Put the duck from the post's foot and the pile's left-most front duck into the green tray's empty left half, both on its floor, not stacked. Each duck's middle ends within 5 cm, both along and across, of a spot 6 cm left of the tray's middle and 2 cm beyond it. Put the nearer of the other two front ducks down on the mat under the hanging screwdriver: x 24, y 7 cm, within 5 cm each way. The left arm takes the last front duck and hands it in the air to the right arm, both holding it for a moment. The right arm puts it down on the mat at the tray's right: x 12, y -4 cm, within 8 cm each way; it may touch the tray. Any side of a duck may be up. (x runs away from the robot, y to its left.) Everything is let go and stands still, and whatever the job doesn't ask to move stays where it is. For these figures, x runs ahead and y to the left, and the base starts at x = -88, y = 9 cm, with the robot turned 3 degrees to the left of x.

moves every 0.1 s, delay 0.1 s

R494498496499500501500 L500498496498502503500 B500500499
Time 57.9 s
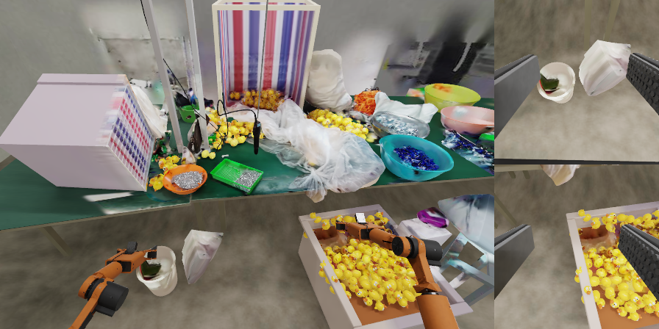C540 R598694395500568574600498502072e604651257 L402709374500568573600501499073e396654236 E500539

R485499492498499503500 L499497492496505505500
R472496485498499507500 L498494485492510509500
R462493478497499509500 L497492478489514513500
R452491471496498511500 L497490472486519516500
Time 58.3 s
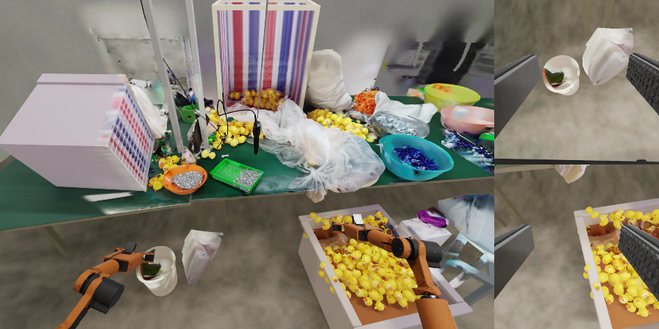C540 R591692390495569572600504503072e602652255 L401707369499575566599512488073e388653239 E500539

R445490468495497512500 L496488467483523517500
R442489467495497513500 L495486467483525516500
R442489467495498513500 L496487467483526514500
R443489466494497513500 L496487467482527512500
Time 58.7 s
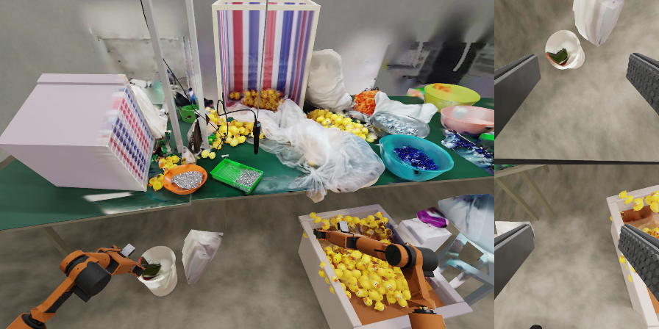C540 R567687377480571567597522506072e594654249 L400703355500589545582526449073e370646249 E500539

R442488467494497513500 L495486467482527511500
R442488467495498513500 L495486468483528508500
R442488467495497513500 L497486468483529506500
R450490471495497511500 L497488472485524504500
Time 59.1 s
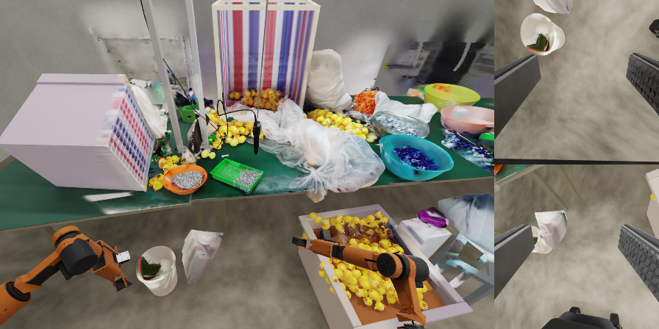C540 R544681363464571561591541507072e583654242 L399697340500598518548516414073e357636263 E500539

R457491475496498509500 L497490477488520502500
R469494482497499506500 L498493484492515501500
R480497488498499504500 L499495490495509501500
R490499494499499503500 L500498494497504500500
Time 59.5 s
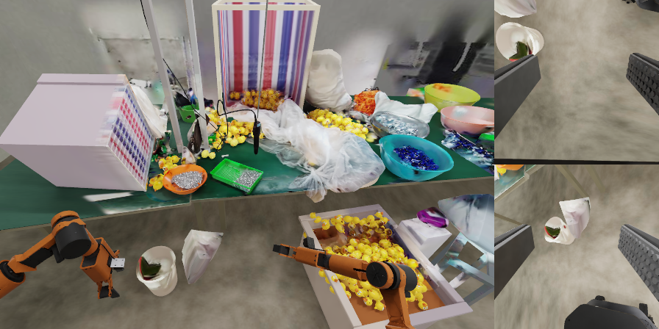C540 R528678353454569556586551508072e576653237 L398693331500600502522502402073e352629271 E500539

R497500497
R499501498
R498501499
R498501499
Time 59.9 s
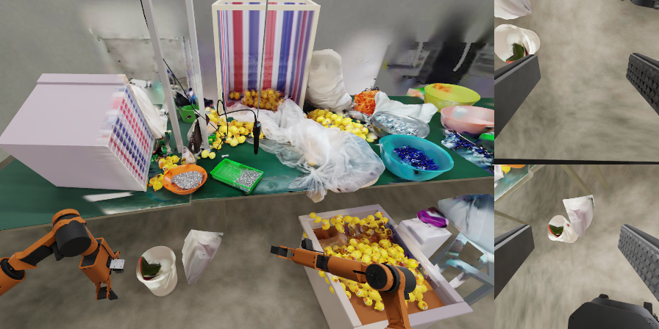C540 R526677352452568556585553508072e576653237 L398693330500600500519500402073e352628272 E500539

R498501499
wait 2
B505501497
B510501494
B514502492
B518503491
B519504491
B520504490
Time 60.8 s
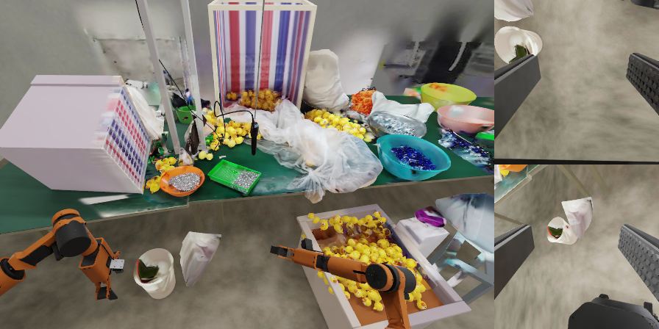C540 R528677352453568557585553506072e575653235 L400693333500600500517500402073e353628275 E500539

B520504490
B520504490
B519504490
B519504490
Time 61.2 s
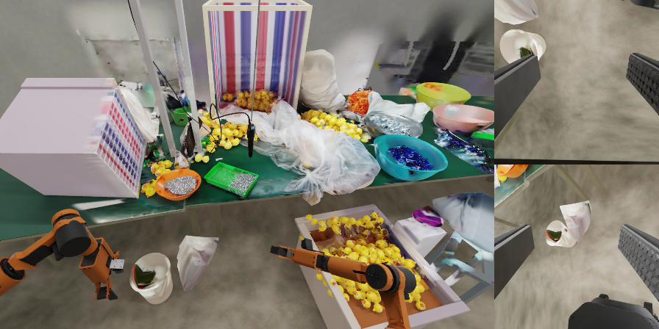C539 R528680355453568556585553507072e577656239 L400695335500600500518500402073e353631276 E500539

B519504490
B519504491
B520504491
B520504491
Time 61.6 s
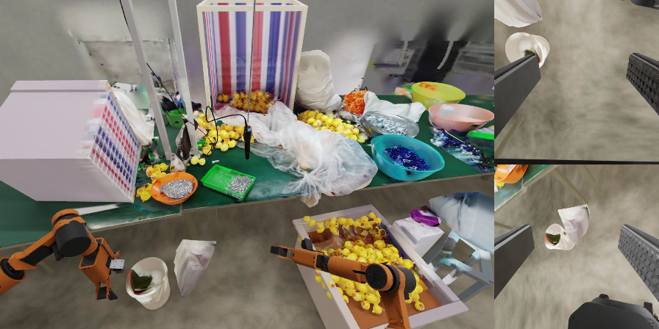C539 R529674360453568556585553507072e578650244 L401689339500600500519500402073e355625281 E500539

B520504490
B520504490
B519504490
B519504490
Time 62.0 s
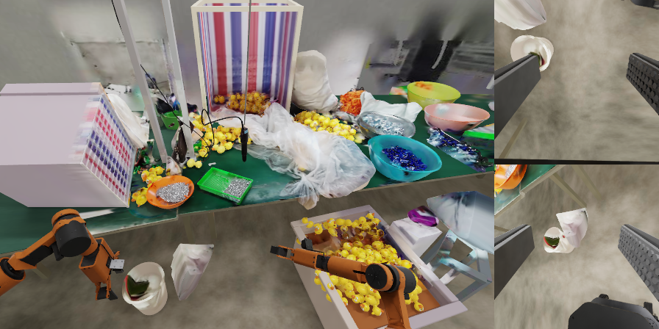C540 R527677354453568556585553507072e575653238 L399692333500600500518500402073e352628275 E500539

B519504490
B519504491
B520505491
B520505490
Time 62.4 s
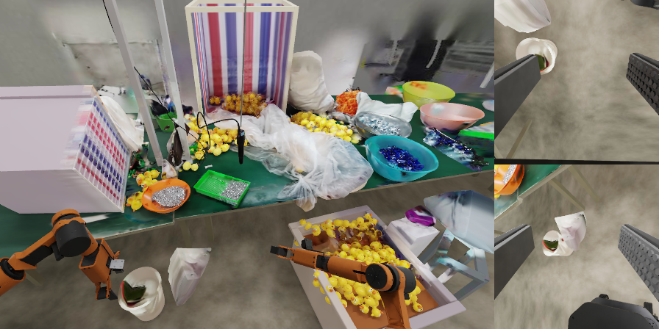C540 R530680353453568556585553507072e578655237 L402695333500600500518500402073e355631275 E500539

B520505490
B520504490
B519504490
B519504490
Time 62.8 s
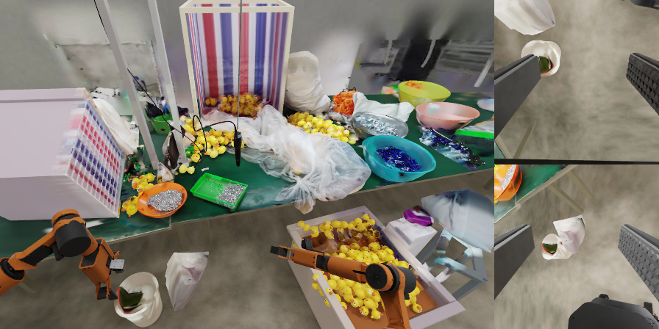C540 R526678353453568556585553507072e574654237 L398694333500600500518500402073e351629275 E500539

B519504491
B519504491
B520504491
B520504490
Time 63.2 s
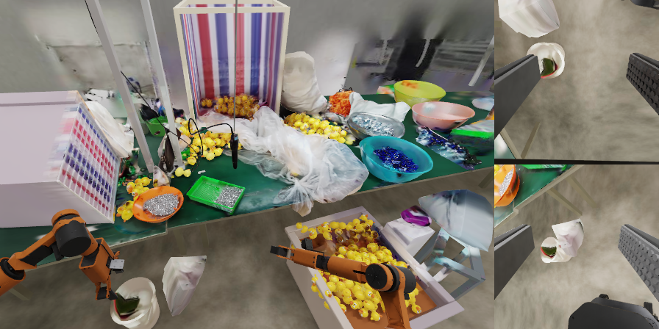C539 R529678353453568556585553507072e577654237 L401693333500600500518500402073e354629275 E500539

B520504490
B520504490
B519504490
B519505491
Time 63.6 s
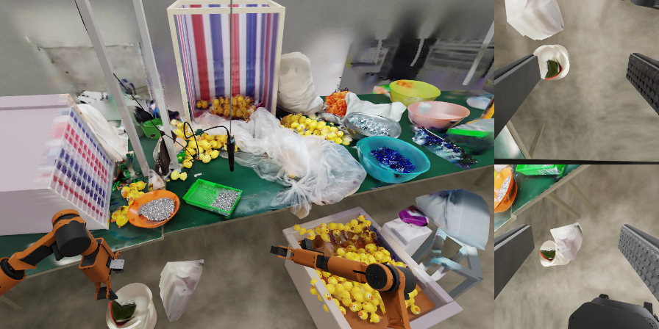C540 R527678353453568556585553507072e575654237 L399694333500600500518500402073e352629274 E500539

B519505491
B519505490
B519504490
B519504490
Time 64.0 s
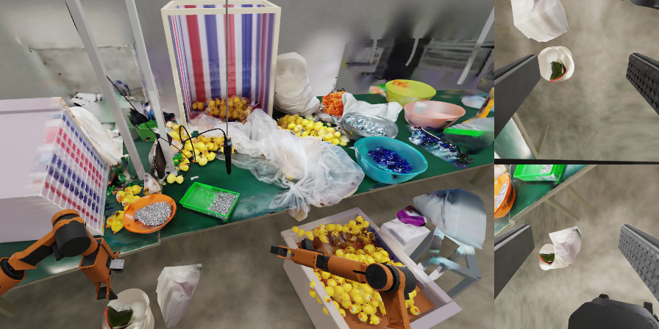C539 R528677353453568556585553507072e576652237 L400692333500600500518500402073e353628276 E500539

B520504490
B520504491
B520504491
B520504491
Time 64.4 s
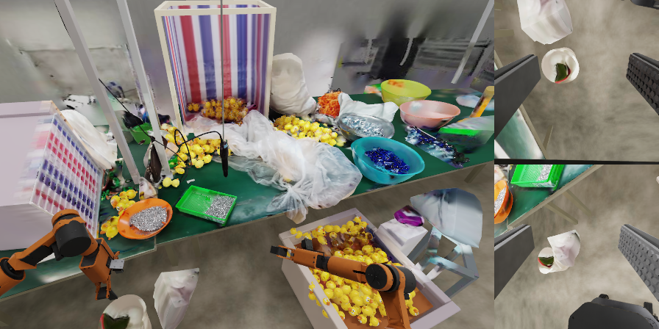C540 R529678350452568556585553508072e578654234 L401694328500600500519500402073e354630270 E500539

B519504490
B519504490
B519504490
B519503490
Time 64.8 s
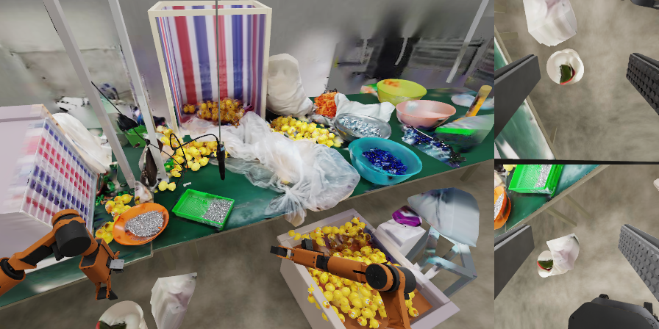C540 R530677352453568556585553507072e578653236 L402693332500600500518500402073e355628274 E500539

B520503490
B520503490
B520503490
B520503491
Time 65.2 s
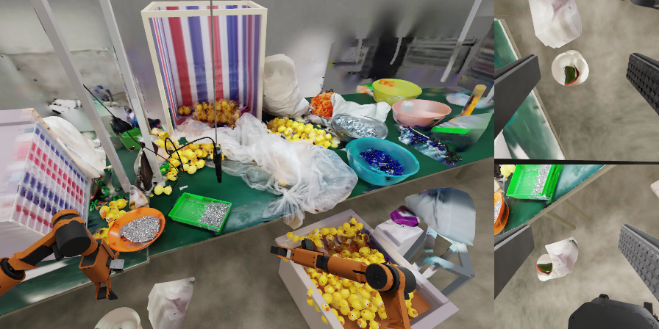C540 R528680353453568556585553508072e577656237 L400696332500600500519500402073e354631273 E500539

B520503491
B520502491
B520502490
B520502490
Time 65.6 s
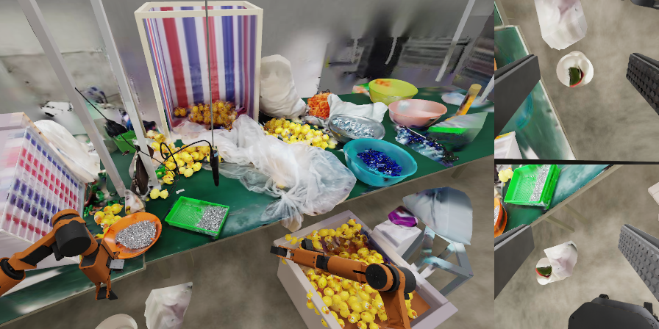C540 R527677354452568555585553509072e578653238 L400692331500600500520500402073e354628272 E500539

B520502490
B519503490
B519503490
B519503490
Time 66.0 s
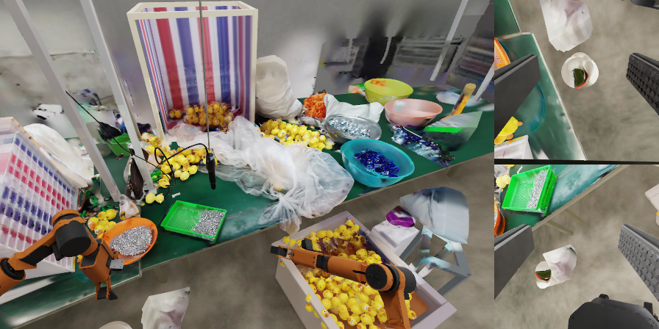C540 R528677352453568556585553507072e576653236 L400693332500600500518500402073e353628274 E500539

B520502490
B520502491
B520502491
B520502490
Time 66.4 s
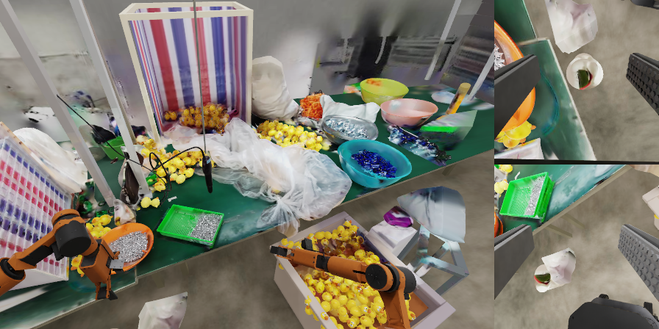C540 R528676354452568555585553509072e579652239 L401692332500600500520500402073e355627273 E500539

B520502490
B520502490
B520503490
B520503491
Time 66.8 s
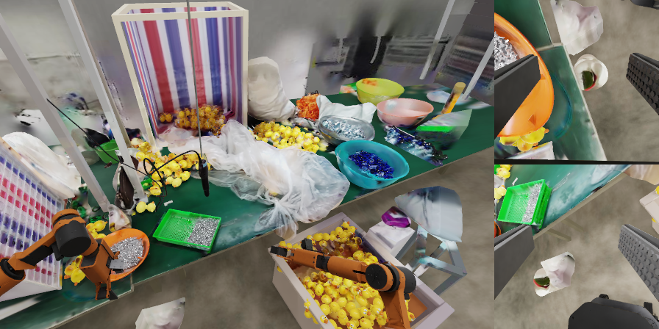C540 R526677350453568556585553507072e575653234 L398693330500600500518500402073e351628272 E500539

B520503491
B520502491
B520502490
B520502490
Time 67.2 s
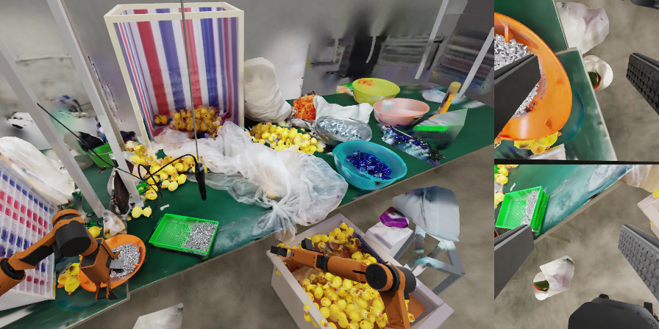C540 R526678352453568556585553507072e574654235 L398693331500600500518500402073e351629273 E500539

B520503490
B520503490
B520503490
B519502491
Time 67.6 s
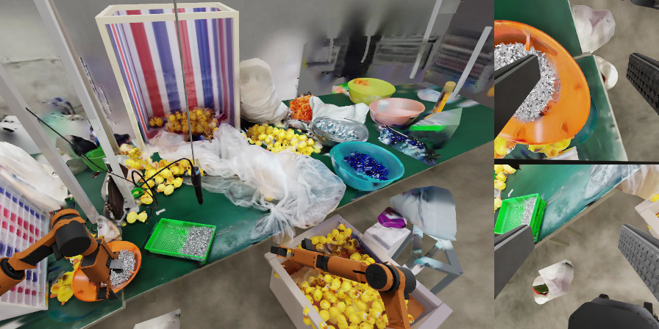C539 R526675354453568557585553506072e573651237 L397690335500600500517500402073e350626277 E500539

B519502491
B519502491
B520503490
B520503490
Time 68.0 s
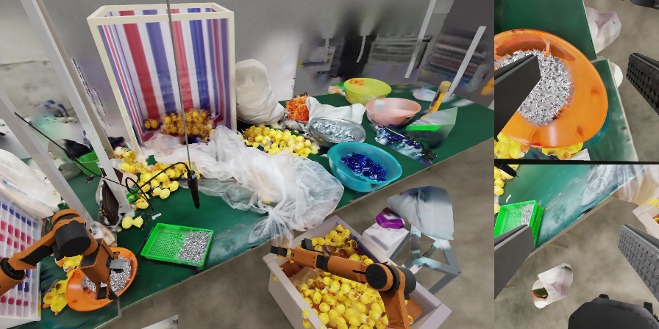C539 R528676354452568556585553508072e578652238 L400692332500600500519500402073e354627273 E500539

B520503490
B520503490
B520502490
B520502490
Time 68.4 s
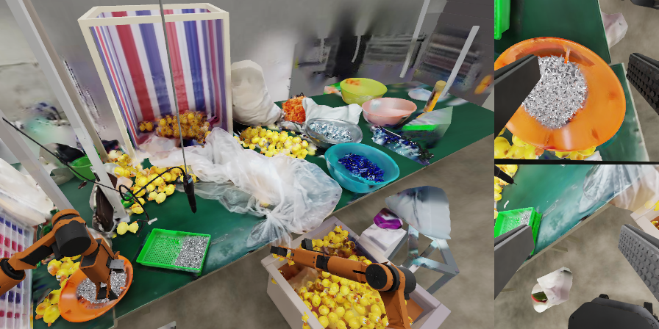C540 R530679350452568555585553509072e580655234 L402695327500600500520500402073e356631268 E500539

B520502491
B520503491
B520503491
B520503490
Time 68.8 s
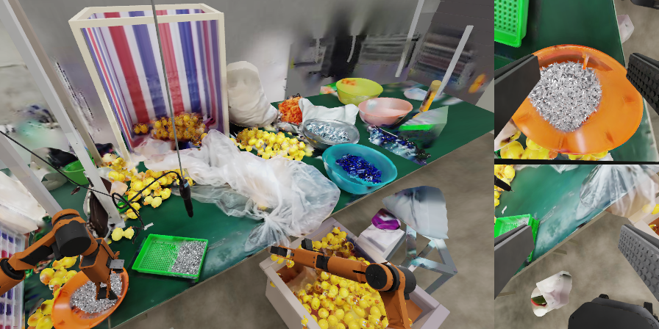C540 R526678353453568557585553506072e574654236 L398693333500600500517500402073e351629276 E500539

B520503490
B520502490
B520502490
B520502490
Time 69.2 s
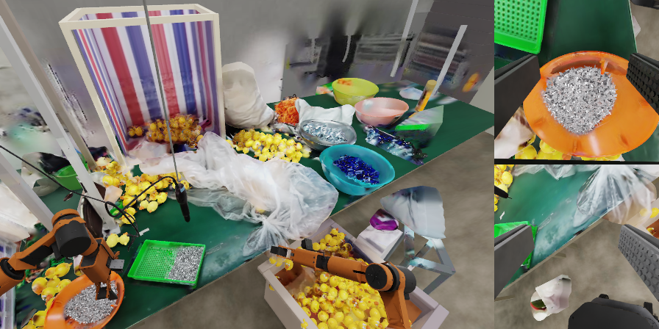C539 R526673355452568556585553508072e576649239 L398689333500600500519500402073e352624274 E500539

B520503490
B520503491
B520503491
B520503491
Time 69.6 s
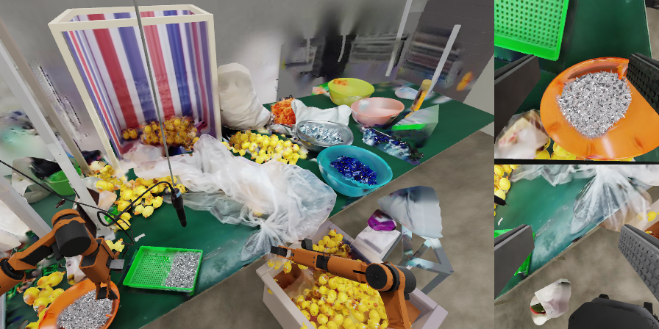C540 R527679352453568557585553506072e574655235 L399694333500600500517500402073e351630275 E500539

B520503490
B520503490
B520503490
B520502490
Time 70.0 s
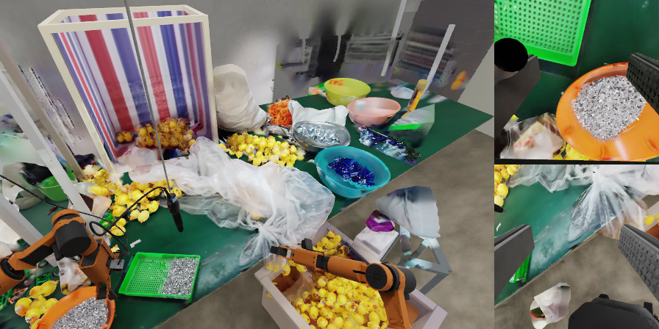C539 R531676355452568556585553508072e580652239 L403691333500600500519500402073e356627275 E500539

B519502491
B519502490
B519503490
B520503490
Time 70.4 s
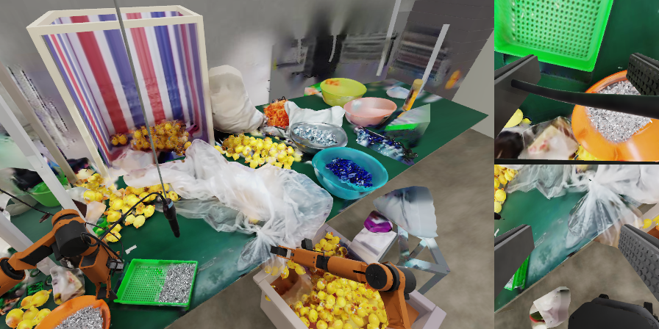C539 R523675353453568556585553507072e571651237 L395691333500600500518500402073e348627275 E500539

B520503490
B520503491
B520503491
B520503490
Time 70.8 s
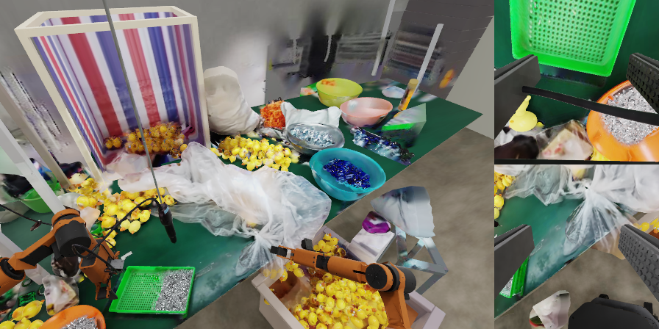C540 R530675350452568556585553508072e579651234 L402691328500600500519500402073e356626270 E500539

B520503490
B520503490
B520503491
B520502491
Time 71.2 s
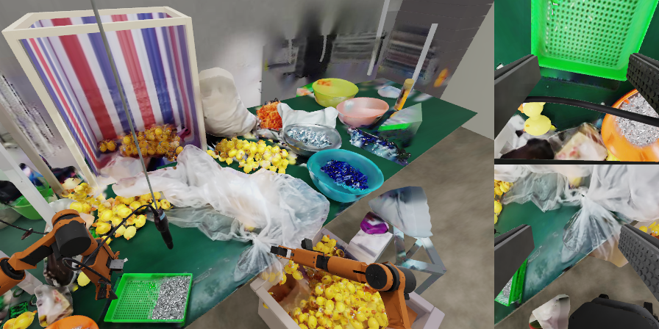C539 R529679356452568556585553508072e578655240 L401694334500600500519500402073e354630276 E500539

B515502493
B510501496
B505500498
hold
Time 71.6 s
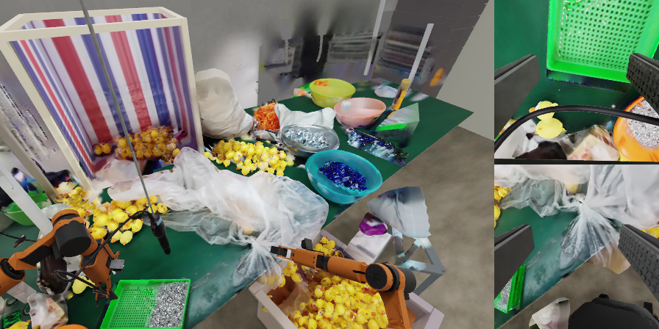C539 R526674350452568556585553508072e575650234 L398690328500600500519500402073e352625269 E501540

hold
hold
E645544
E645544
E598515
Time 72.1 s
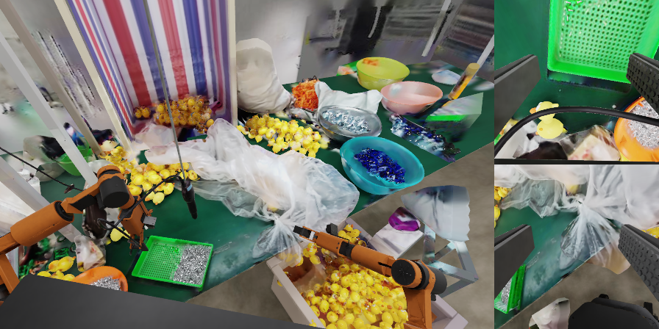C546 R544677345462568563585553494072e573653222 L415693345500600500502500400073e359628295 E512545

E527501
hold
hold
L495501505501501500500
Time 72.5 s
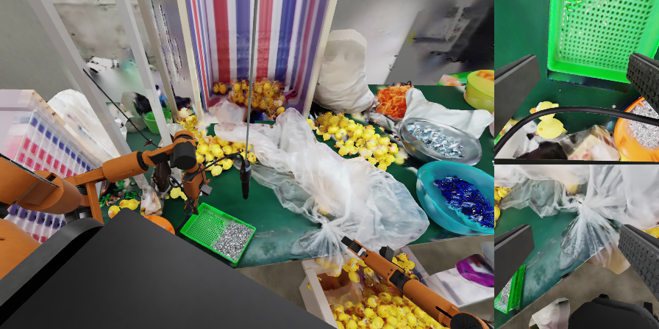C548 R578672328485568572578553466072e565648203 L456688371500600500469500405073e386623342 E529548

L490502509
L479505517503502501495
L469507526505503502495
L459508533505504502492
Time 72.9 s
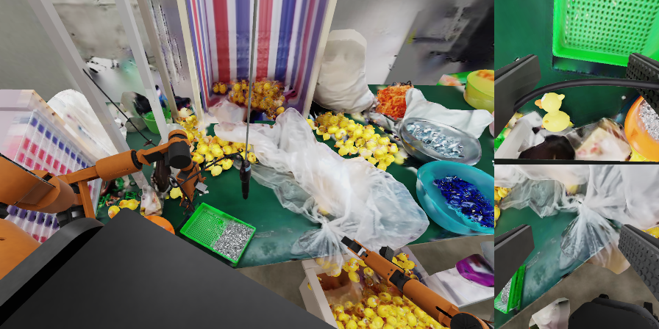C548 R578672328485568572578553466072e565648203 L449689377500600503466503406070e381620342 E529548

L453509538506505502495
L457509535506504502494
L463508529504503502500
L475505519503502501500
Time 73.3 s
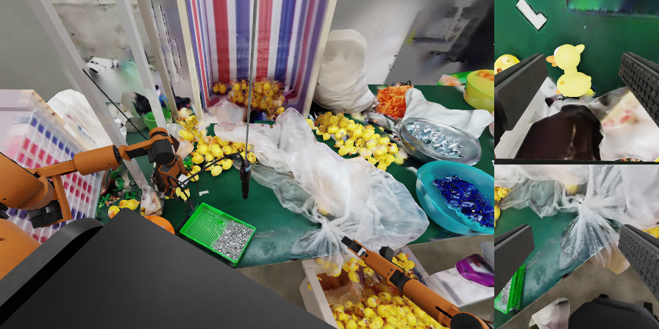C548 R578672328485568572578553466072e565648203 L431693392497599512459510409062e369613341 E529548

L486503511
L493501505
L498500502
hold
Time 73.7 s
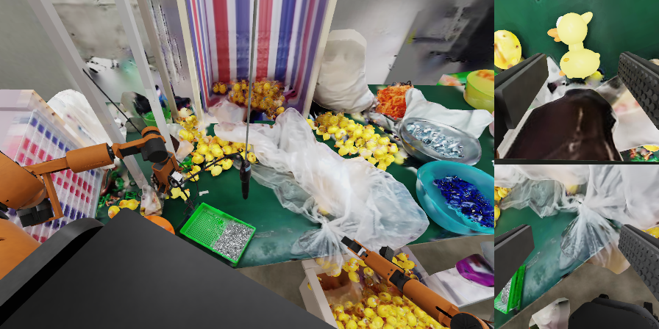C548 R578672328485568572578553466072e565648203 L425694396497599514458511410061e365611340 E529548

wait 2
L501503501500498500500
L503507502501495500500
L506515504501491499500
L507522506500488498500
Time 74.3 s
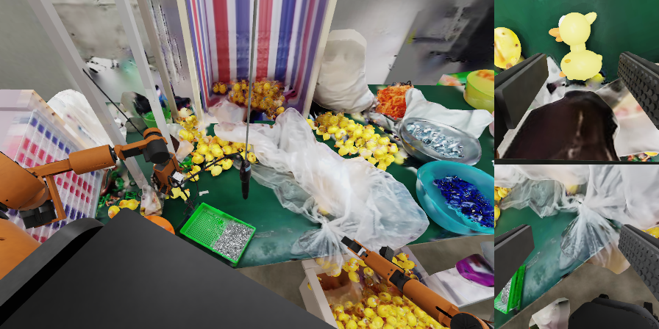C548 R578672328485568572578553466072e565648203 L426697397496599514464512408061e367613339 E529548

L505524505500492499500
L502524504
L501518503
L500513501
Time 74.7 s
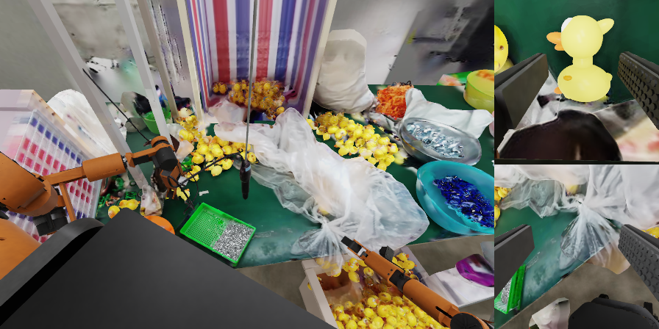C548 R578672328485568572578553466072e565648203 L427707399496599514473513405061e371618338 E529548

L500507501500500500460
L500501501500500500460
L500500500500500500460
L500500500500500500469
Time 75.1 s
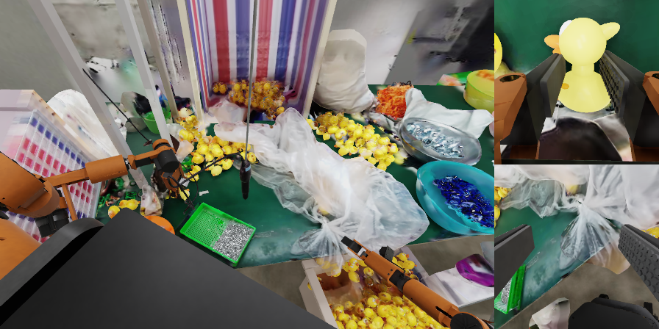C548 R578672328485568572578553466072e565648203 L427709399496599514473513405031e372619337 E529548

L500500500500500500469
L500500500500500500469
L501494499
L502488498
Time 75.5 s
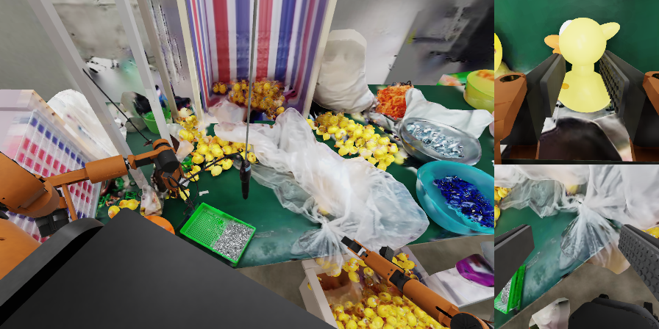C548 R578672328485568572578553466072e565648203 L427709399496599514473513405031e372619338 E529548

L505476495
L507466493
L514469486499502499490
L522475480499503499490
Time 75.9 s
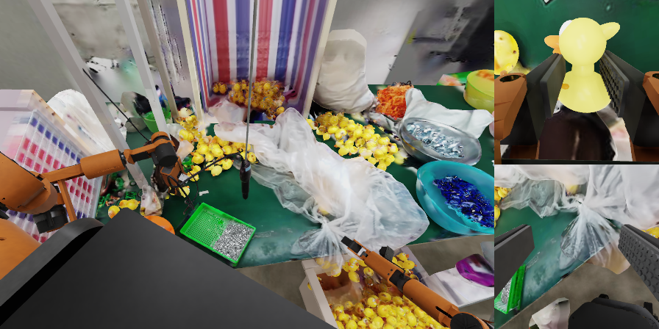C548 R578672328485568572578553466072e565648203 L430698396496599514472512405031e372617339 E529548

L532487470498505499490
L540497462497507499490
L544499459496508498490
L545498459496508498490
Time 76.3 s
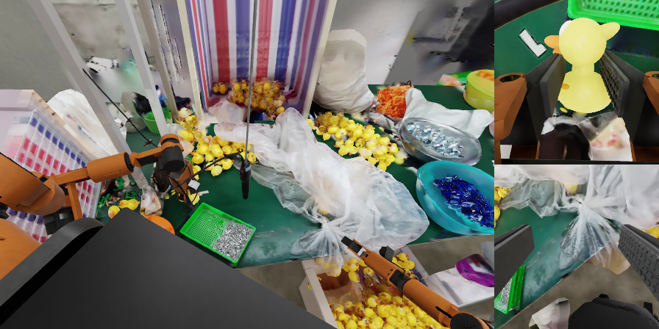C548 R578672328485568572578553466072e565648203 L445693382499599510465509407031e378621340 E529548

L540500463497507498490
L535502468498507498490
L524513478498504499490
L514523487499502500490
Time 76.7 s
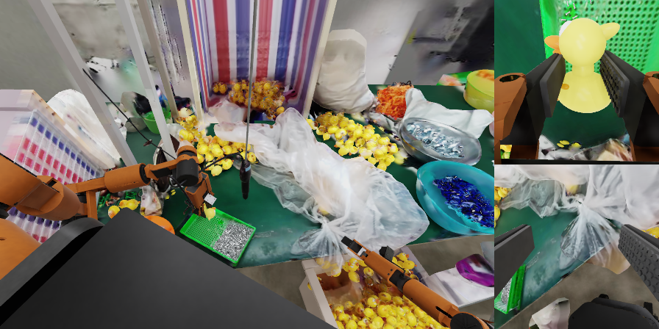C548 R578672328485568572578553466072e565648203 L461695367503600506455506411032e387627338 E529548

L506525494
L502525498
L500520499
L500515499
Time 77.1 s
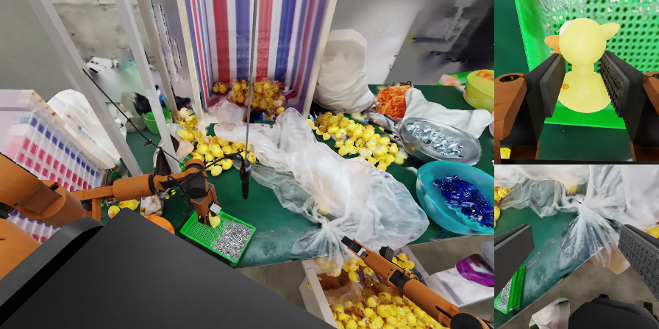C548 R578672328485568572578553466072e565648203 L464705365503600505455506411032e390630335 E529548

L500507500500500500514
L500501500500500500514e498497503
L500500500500500500513e498497504
L500500500500500500505
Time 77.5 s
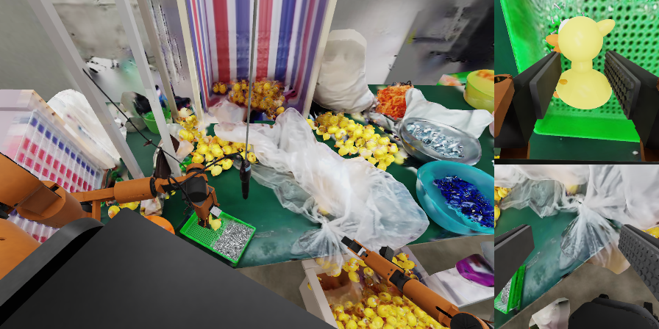C548 R578672328485568572578553466072e565648203 L464708365503600505454506411041e390630335 E529548

hold
hold
L500494500
L500488500
L500475501
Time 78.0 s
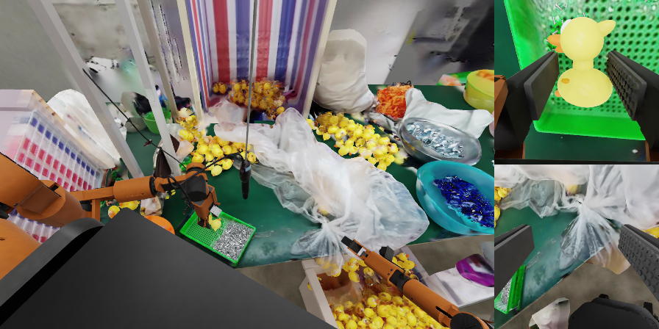C548 R578672328485568572578553466072e565648203 L464706365503600505454506411043e390630336 E529548

L499464501
L498471509500494501500
L496480515500489502500
L492491525501482504500
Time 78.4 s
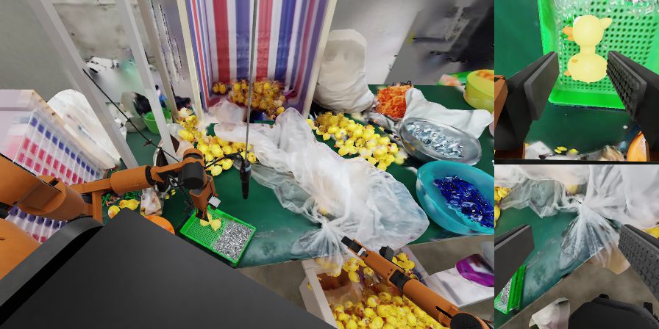C548 R578672328485568572578553466072e565648203 L463694367501600505460505409043e391627340 E529548

L490499534502476505500
L490501537503473505506
L489501539503471505506
L488501540504471505506
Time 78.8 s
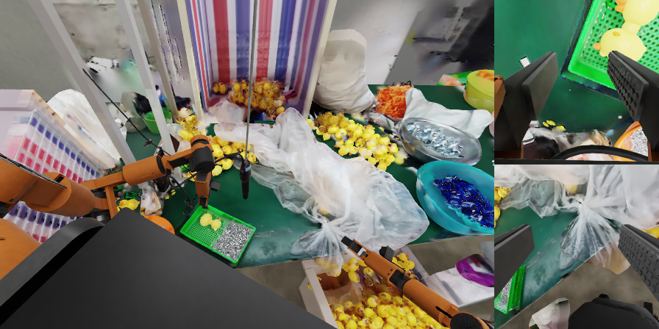C548 R578672328485568572578553466072e565648203 L458693382491599507497506400046e398627343 E529548

L488500541506472506500
L489500540506472505505
L489501540507472505500
L489500541508472505505
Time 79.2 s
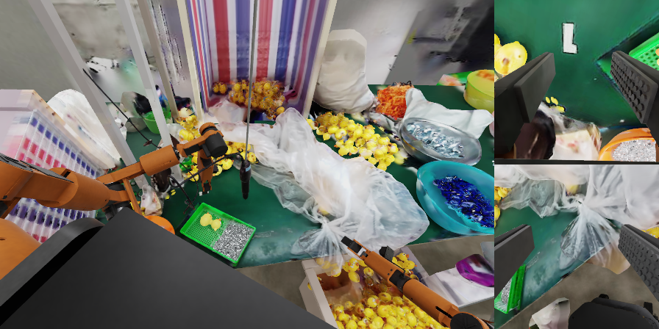C548 R578672328485568572578553466072e565648203 L452694399479597508540516410051e409625347 E529548

L490500541509472505500
L490500540510473504505
L489500540510473504500
L491500534509478504500
